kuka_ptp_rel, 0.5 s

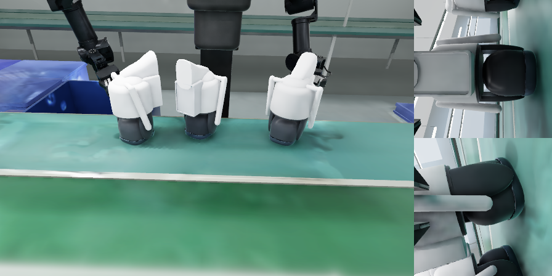R joints -5 -81 101 -90 115 76 -13, 189 -342 155, 72 65 -24, -60 76 26, 39. L joints 64 24 8 -87 -136 62 52, 101 338 172, 86 -51 -1, 51 86 -3, 101. Camera 1089 -19 512, -85 -1 -52, -2 100 2

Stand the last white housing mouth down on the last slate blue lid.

R: PTP_REL {A1 1.21, A2 -0.42, A3 0.59, A4 0.79, A5 -1.12, A6 2.19, A7 -1.47}
R: GRIP(39.6)
L: GRIP(100.5)
